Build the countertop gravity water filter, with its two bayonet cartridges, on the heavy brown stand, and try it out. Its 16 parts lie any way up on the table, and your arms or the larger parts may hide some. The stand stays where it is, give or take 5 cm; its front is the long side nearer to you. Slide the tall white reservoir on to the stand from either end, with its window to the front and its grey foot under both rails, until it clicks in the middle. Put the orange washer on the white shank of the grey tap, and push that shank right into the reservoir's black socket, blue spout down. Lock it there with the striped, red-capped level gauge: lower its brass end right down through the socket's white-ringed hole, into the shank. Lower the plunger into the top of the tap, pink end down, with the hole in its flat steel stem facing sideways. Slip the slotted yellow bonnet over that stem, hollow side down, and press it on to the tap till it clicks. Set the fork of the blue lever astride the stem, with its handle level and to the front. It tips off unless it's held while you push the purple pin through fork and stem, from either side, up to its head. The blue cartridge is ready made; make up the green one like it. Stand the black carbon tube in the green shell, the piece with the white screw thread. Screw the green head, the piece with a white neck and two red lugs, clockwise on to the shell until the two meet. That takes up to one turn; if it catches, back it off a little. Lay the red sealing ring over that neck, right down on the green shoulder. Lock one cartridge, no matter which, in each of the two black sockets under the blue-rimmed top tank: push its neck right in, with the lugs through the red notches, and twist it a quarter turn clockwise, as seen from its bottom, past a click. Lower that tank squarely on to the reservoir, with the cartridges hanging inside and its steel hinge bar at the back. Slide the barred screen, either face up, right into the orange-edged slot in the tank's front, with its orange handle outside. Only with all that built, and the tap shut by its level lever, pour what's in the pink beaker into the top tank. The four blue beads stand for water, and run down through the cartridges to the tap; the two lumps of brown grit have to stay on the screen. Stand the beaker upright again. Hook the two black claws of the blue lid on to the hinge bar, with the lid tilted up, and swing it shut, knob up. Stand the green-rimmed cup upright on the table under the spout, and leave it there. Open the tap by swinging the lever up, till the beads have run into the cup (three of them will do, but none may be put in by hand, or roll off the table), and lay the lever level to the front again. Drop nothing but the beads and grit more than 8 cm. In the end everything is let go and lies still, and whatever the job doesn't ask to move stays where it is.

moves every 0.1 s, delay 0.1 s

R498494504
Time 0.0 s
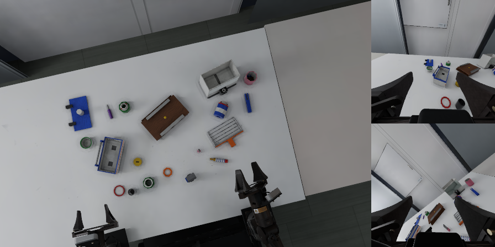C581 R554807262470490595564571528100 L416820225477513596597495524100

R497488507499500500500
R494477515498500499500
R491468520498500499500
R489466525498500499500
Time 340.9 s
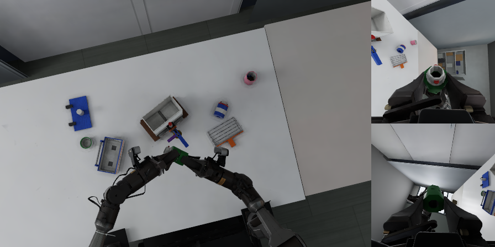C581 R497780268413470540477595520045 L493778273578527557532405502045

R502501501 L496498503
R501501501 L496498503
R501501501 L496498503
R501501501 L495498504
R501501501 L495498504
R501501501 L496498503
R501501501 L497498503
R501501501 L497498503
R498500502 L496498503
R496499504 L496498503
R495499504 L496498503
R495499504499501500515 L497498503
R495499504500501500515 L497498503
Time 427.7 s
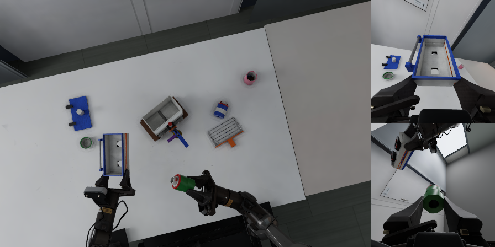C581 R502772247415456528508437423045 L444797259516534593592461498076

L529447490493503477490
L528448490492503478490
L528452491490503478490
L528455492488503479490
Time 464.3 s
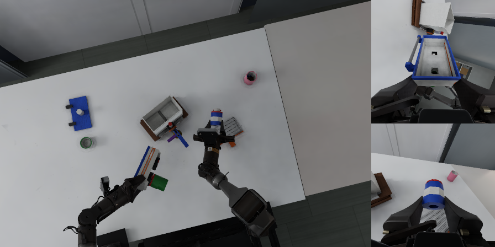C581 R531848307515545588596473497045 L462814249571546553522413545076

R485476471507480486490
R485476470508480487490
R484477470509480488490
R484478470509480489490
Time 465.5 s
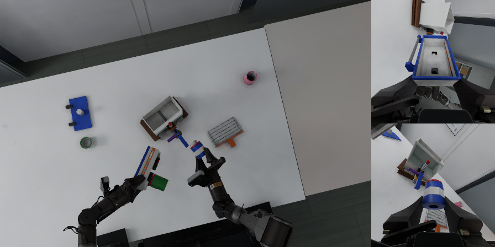C581 R515836275464533587559435549045 L462814249571546553522413545076

R478480471514480494490
R477481471514480495490
R475481472515480495490
R474480474515482496490
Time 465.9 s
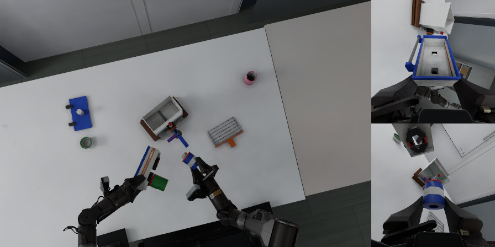C581 R508833266447529580539425553045 L462814249571546553522413545076

R480482482512487498490
R481484488511490499490
R481485492511492499490
R480485494511493499490
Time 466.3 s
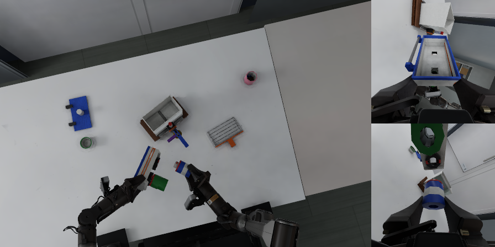C581 R502831260436526573525418551045 L462814249571546553522413545076

R482485496509495501490
R483485499507497502490
R485486501505498503490
R486487502504499504490
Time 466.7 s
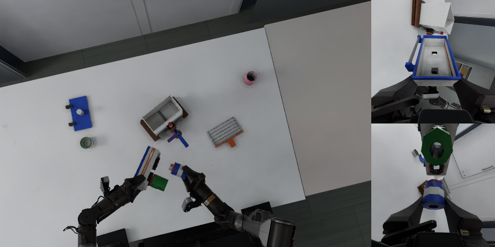C581 R498830259433524571519414547045 L462814249571546553522413545076

R486488503503499504490
R487489503503500504490
R487489504503500504490
R490490504503500503490
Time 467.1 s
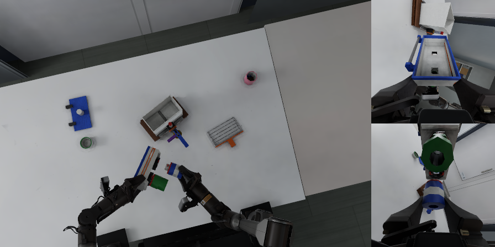C581 R494829259432523570518413546045 L462814249571546553522413545076

R493490503503501504490
R496491502502501504490
R496491502502501504490
R497490502502501504490
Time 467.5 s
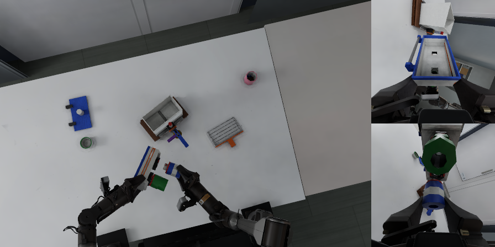C581 R493830259432523570517413546045 L462814249571546553522413545076

R497489502502501504490
R496489502502501504490
R496489502502501504490
R497490502502501504490
R497490502502501504490
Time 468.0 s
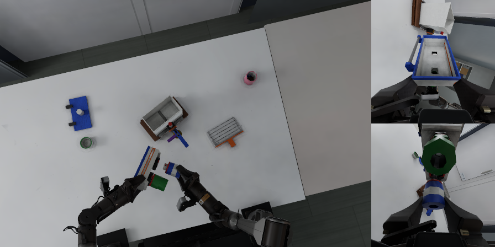C581 R493829259432523570517413545045 L462814249571546553522413545076

R497490502502501504490
R497491502502501504490
R497491502502501504490
R497490502502501504490
R497490502502501504490
R497490502502501504490
R497490502502501504490
R497490502502501504490
R498491501502501504490
R499493501501501503490
R500497500
R500498500
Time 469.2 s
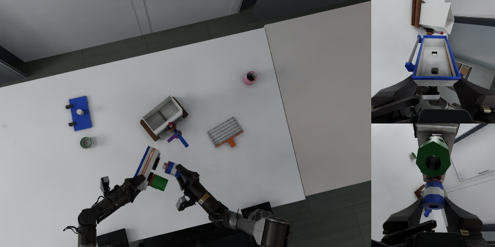C581 R492828260432520571520412544045 L462814249571546553522413545076

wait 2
R499498500
hold
R496499500
R494499500
R492500500500501502490
R491500500
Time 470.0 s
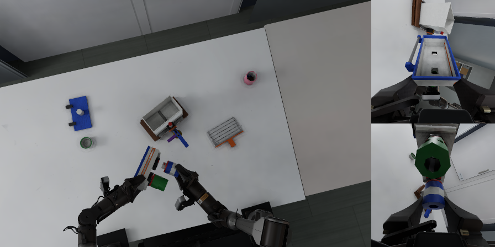C581 R491827260432520571520412544045 L462814249571546553522413545076

R491500500
R491500501501501502490
R494500500
R497499500
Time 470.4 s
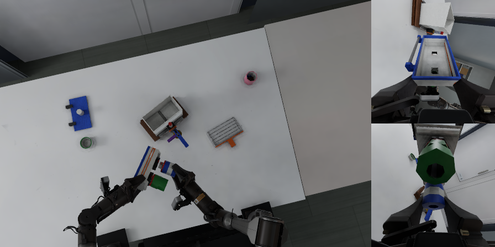C581 R488828260433519572521412543045 L462814249571546553522413545076

hold
hold
hold
R499498500499501501490
R497498500
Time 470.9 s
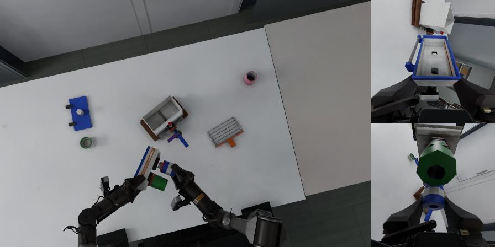C581 R488828260433518572522412542045 L462814249571546553522413545076

R496499501
R496500501
R496501501
R495501501
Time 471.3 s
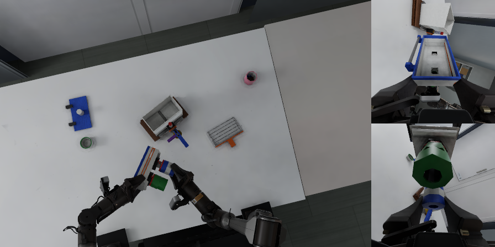C581 R487827261433517573524413543045 L462814249571546554522413545076

R494501501
R494501500
R494501500
R494501500 L502500499
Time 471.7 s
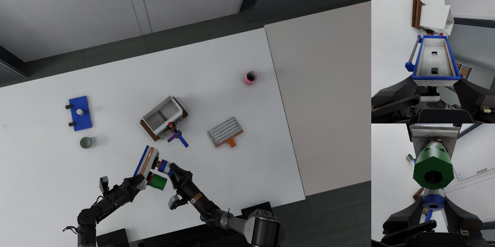C581 R486827261434518573524413543045 L461814249570546554522413545076

R496500500 L502500499
R497499500
R498499500
hold
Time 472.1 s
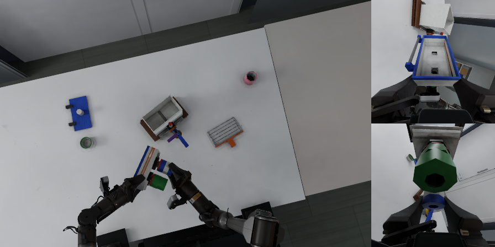C581 R485827261434518573524413543045 L462814249571546554522413545076

hold
hold
hold
hold
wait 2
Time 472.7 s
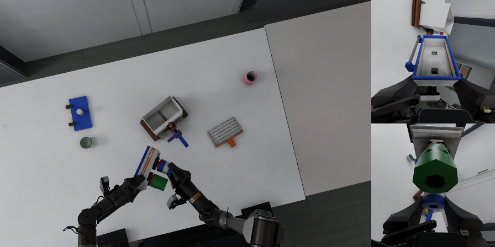C581 R485827262433518572523413543045 L462814249571546554522413545076

hold
R498500500500501499490
R497500501
R496500501
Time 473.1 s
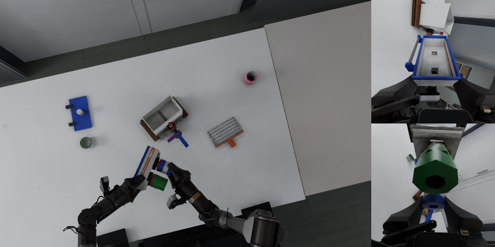C581 R484827262433518572522412543045 L462814249571546554522413545076

R497500501
R497500501
R496500501
R497500501
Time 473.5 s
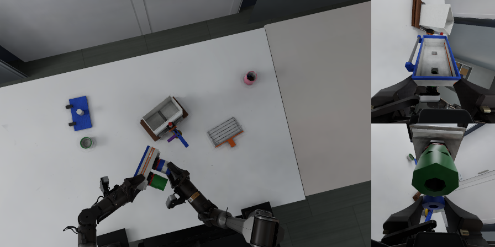C581 R484827262434519573522412543045 L462814249570546554522413545076

R497500500
R498500500
R498500500
R498500500
R498500500
R498500500
R498500500
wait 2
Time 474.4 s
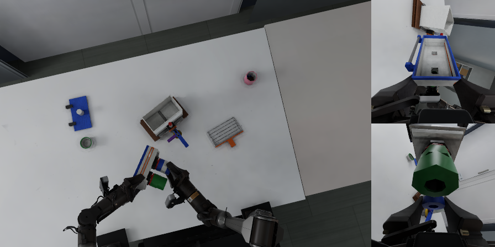C581 R483827262434519573522412543045 L461814250570546555522413545076

hold
L502500499
hold
R500500500495500502490
R500500500489499504490
R499500499485498506490 L501499499
R499500499483498507490 L502499498
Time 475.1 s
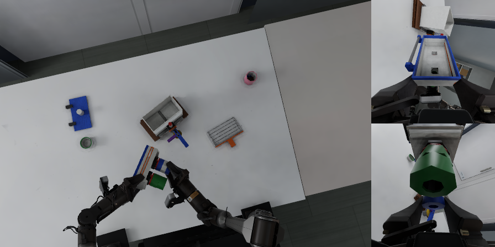C581 R483827262434522572523415547045 L461815250570546555522414545076

R499500499482498508490 L502499499
R500499499482499509490 L502498499
R500498498482498508490 L502498499
R500498498482498508490 L502498499
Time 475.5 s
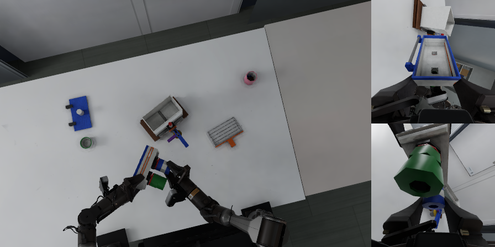C581 R483828262431529566528427562045 L461815250570547554523414545076

R500498499487499506490 L502498499
R500498498493500504490 L502498499
R500497499497500502490 L502498499
R500497499 L502498499
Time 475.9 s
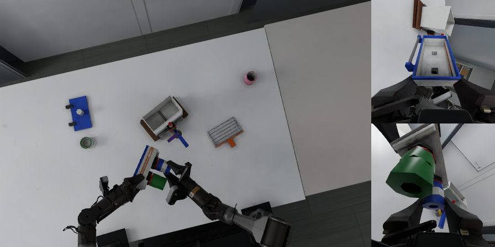C581 R483828262429534562531436570045 L461815250570547554523414545076

R500497499 L502498499
R500497499 L502498499
R500497499 L502498499
R500497499 L502498499
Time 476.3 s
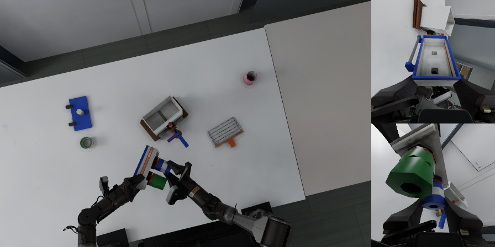C581 R483828262429534562531436571045 L461815250570547554523414545076

R500498499 L501498499
R500498499 L501498499
R500498499 L501498499
R500497499 L501498499
R500498499 L501498499
R500498499493499504490 L501499499
R500498499488499506490
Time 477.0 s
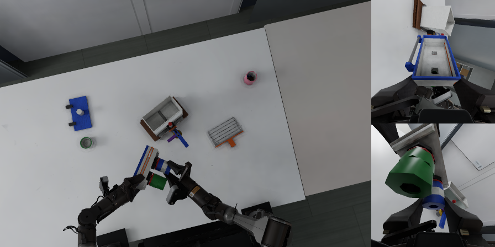C581 R483828262429534561531438572045 L461815250570547554523414545076

R500498499483498508490
R499498499482498508490
R499498498481498508490
R499498498481498508490
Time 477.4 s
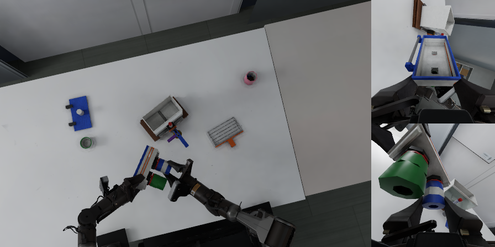C581 R483828262425539553534454582045 L461815250570547554523414545076

R499498498481498509490
R499498497481498509490
R499498497481498509490
R499498497481498508490
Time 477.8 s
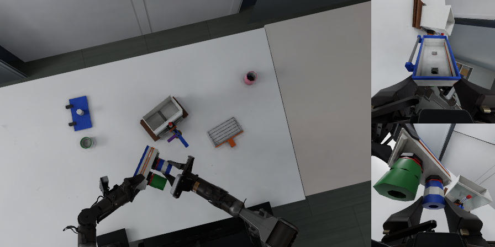C581 R483829261421543543536475590045 L461815249570547554522414545076

R499499497480498508490
R499499497480498509490
R499499498480498509490
R498499498480498509490
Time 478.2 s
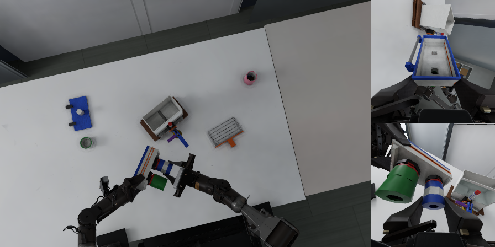C581 R483828261417544533536496593045 L462815249570546554522414545076

R498499498480498509490
R498499498480498509490
R498499498479498509490
R498499498479498509490
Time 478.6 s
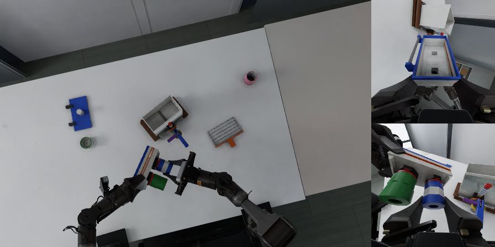C581 R483828261413543523533519592045 L462815249570546554522414545076

R498499498480498509490
R498499498480498509490
R498499498480498509490
R498498498480498509490
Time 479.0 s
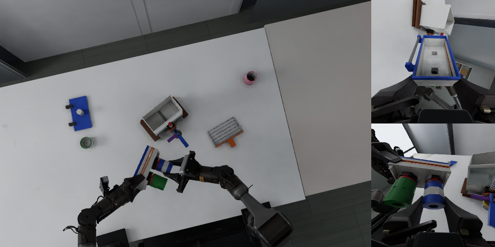C581 R483828260409539513529541586045 L462815249570546554522414545076

R498498498480498509490
R498498498480499509490
R498499498485499507490
R498499497488500505490
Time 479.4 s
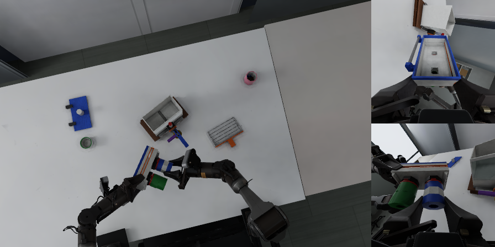C581 R482828260406534504524556579045 L461815249570546554521414547076

R499497498490501505490 L500498501503502502490
R499497497490502504490 L500498501503502502490
R499497497490502504490 L500498501503502502490
R499497497490502504490 L500498501503502502490
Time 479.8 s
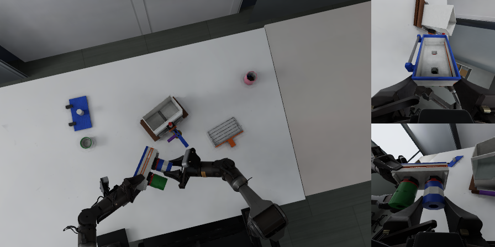C581 R482829260406533503523557579045 L462815249570547554520414548076

R499497497490502504490 L500498501503501502490
R499497498490502504490 L500498501503501502490
R499497498490502504490 L500498501503501501490
R499497497490502504490 L500498501503501501490
R499497497490502504490 L500498501503501502490
R499497497490502504490 L500498501503501502490
R499497497490502504490 L500498501503501502490
R499497497497503501490 L500498501503501502490
R500498497504504499490 L500498501503501501490
R501498499504504499514 L500498501503501501490
R500498499503503499512 L499498502
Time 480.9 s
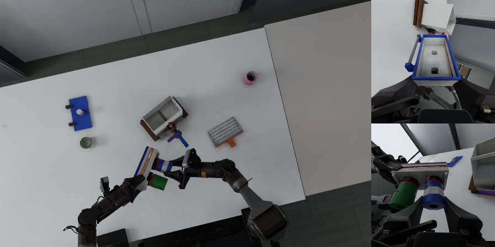C581 R483828260406533505524556579046 L462815249571546553521414547076

R500499500502502499509 L499499502
R502503500505500498500 L494500505499496500490
R503504500506499497500 L491501508498494500490
R503505500507499497500 L490501509498493500490
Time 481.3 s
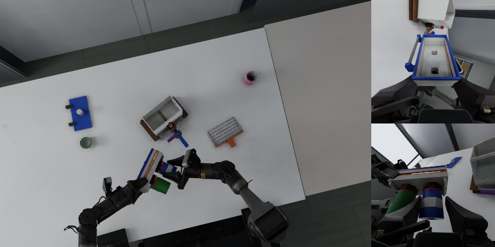C581 R482827260405531506525560576056 L465814247574545550525413542076

R503505500507499497500 L490501509498493500490
R503505500507499497500 L490501510498493500490
R503505500507499497500 L490501510498493500490
R503505500507499497500 L489501510498493500490
R503505500507499497500 L490501510498493500490
R502505500507499497500 L490501510498493500490
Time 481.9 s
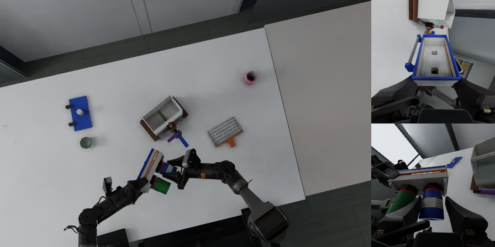C581 R482826260405531506525560576056 L465814247574545549525413542076

R502505501507499497500 L489501510498493501490
R503505501505500497500 L489501510498493501490
R503505501504500497500 L489501510498492500490
R503506501504500497500 L489501510498492500490
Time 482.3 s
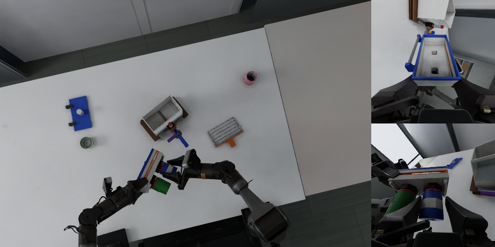C581 R482826260405531506524558578056 L465814247574545549525413542076

R502506501503500497500 L489501510498492500490
R502506501503500497500 L489501510498492500490
R502506501504500497500 L489501510498492500490
R509504500503500497500 L489501510498492500490
R515501500503500497500 L489501510498492500490
R527497499503500497500 L490501510498493501490
R537493498503500498500 L492501508499495501490
R537492497 L495500505500497501490
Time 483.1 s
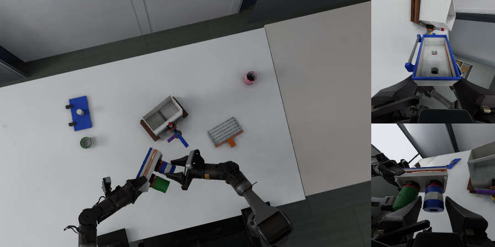C581 R487824260405532507525557578056 L464815248573546551523414545076

R534494499508500496500 L496500503
R532496503514500493500 L496500503
R527500510520501491500 L496500503
R521503516522501491500 L496500503
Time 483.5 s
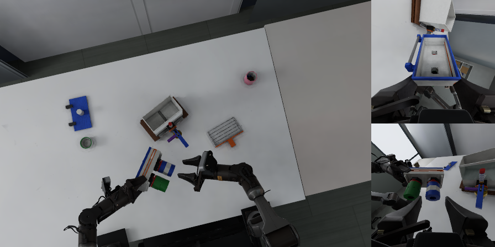C581 R497820260406533510526549583056 L463815248572546552523414545076

R516506521524501490500 L496500503
R514508527525502490500 L497500503
R512508530527503490500 L498491504503501502490
R510507533527503490500 L499481504505503504490
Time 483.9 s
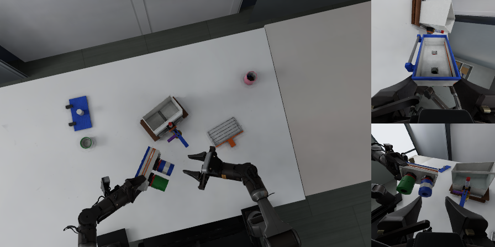C581 R502821265409537518529527592056 L463814249571546553523413545076

R508508535526504490500 L500471509510506508490
R507509537526504490500 L503464512513509511490
R507510537526504490500 L504465516514511513490
R505510537526504489500 L505470520514512513490
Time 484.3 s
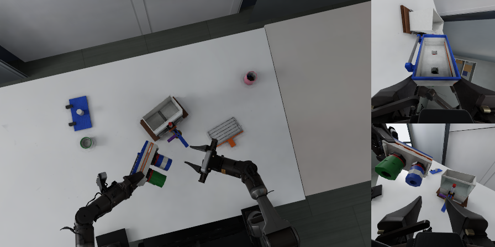C581 R503822274412538530532499595056 L461804253569546555534411532076

R504510536525504489500 L505478523514513514490
R503510536525503489500 L505482525515513514490
R502510534525503490500 L505484527515513515490
R502511534525503490500 L505485528515512515490
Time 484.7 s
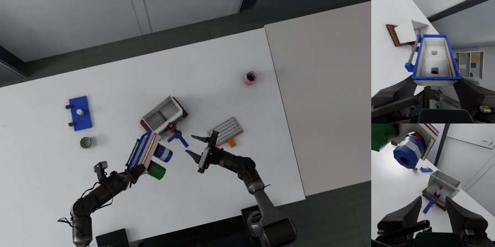C581 R504825285417536543534472590056 L462795262570548554550414511076

R502511533524503489500 L504487529516512515490
R501511533524503489500 L504489529516512514490
R500510531524502489500 L504491530516512514490
R500510531524502489500 L504492531516512514490
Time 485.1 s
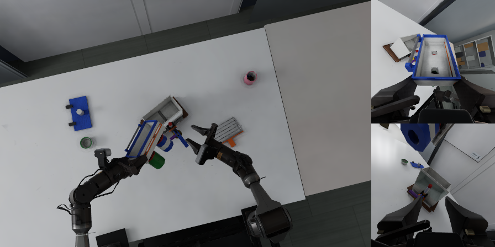C581 R505827296421531554533447578056 L463790271569549553563423490076

R498508529525501490500 L504494531517512515490
R497507527525501490500 L504495531517511515490
R497506525525501490500 L505497531517511515490
R497506524525501490500 L505498531517511515490
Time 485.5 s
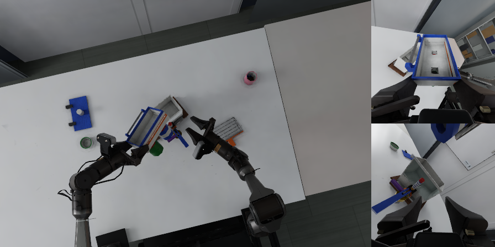C581 R504830305425524562528426562056 L464787281568551552571437468076

R498505520524502491500 L504500531517511515490
R498504516524502491500 L504501531517511514490
R498502509517501493500 L504504530517512514490
R498501505510500495500 L504506529517512514490
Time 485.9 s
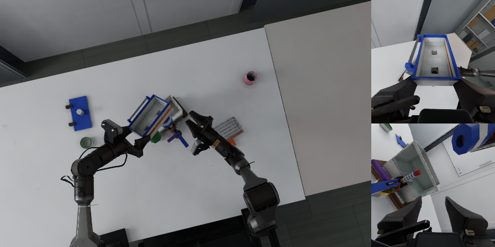C581 R504832311428514568522411541056 L465788292567552553574456449076

R499501502504500497500 L504510527518511515490
R499502501502499498500 L504512526518511515490
R499503500 L503515523517510513490
R498503500 L502515520515507511490
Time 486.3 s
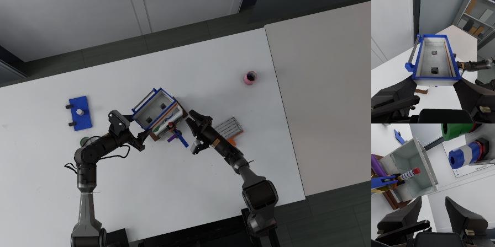C581 R504831312428511569521409536056 L466792299567554551570477432076

R497503499 L501514517513505509490
R498503499 L501509513510503505490
R498503500 L502508509507501503490
R498503500 L502509506505500501490
